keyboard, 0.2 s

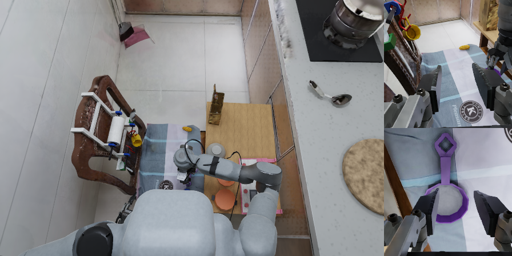R -18 1325 323, 1 100 7, -99 0 16, 42. L -221 1092 165, 24 37 90, 97 0 -26, 34. Camera 1420, 1 91 41, 100 -1 0

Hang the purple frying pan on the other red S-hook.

R> d3 f3 s3 k1 e1 l1 x4
